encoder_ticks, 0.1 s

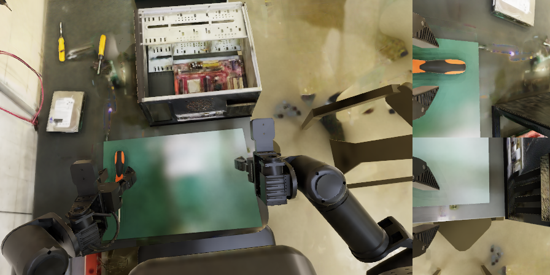R joints 4 -31 19 -131 -104 53 -90, 323 -160 40, 37 -1 -93, -3 -100 0, 54. L joints 28 24 10 -146 62 71 43, 332 234 38, 58 1 -81, -2 -100 -2, 60. Camera 151 -4 817, 31 -4 -95, -11 -99 0
2091,1698,2263,557,870,2651,1029,54,2363,2320,2166,390,2757,2858,2539,60

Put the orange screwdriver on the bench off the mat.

2091,1698,2263,557,870,2651,1029,56,2364,2339,2148,411,2751,2828,2535,61
